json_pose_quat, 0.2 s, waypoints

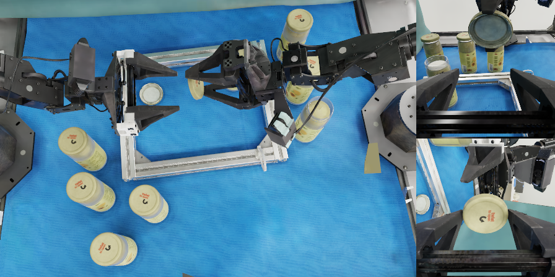R 29 -11 237, 7 95 -31, 3 31 95, 55. L 41 45 197, 1 -100 -5, -100 -1 -2, 62. Camera -255 -12 784, 32 -1 -95, -6 -100 -1
{"right": {"position": [0.029, -0.011, 0.237], "rotation": [0.018, 0.032, 0.810, 0.586], "gripper": 0.055}, "left": {"position": [0.041, 0.045, 0.197], "rotation": [0.480, 0.511, -0.514, 0.494], "gripper": 0.062}}

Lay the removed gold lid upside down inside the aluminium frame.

{"right": {"position": [0.019, -0.010, 0.229], "rotation": [0.008, 0.023, 0.781, 0.624], "gripper": 0.040}, "left": {"position": [0.021, 0.050, 0.204], "rotation": [0.484, 0.511, -0.514, 0.490], "gripper": 0.063}}
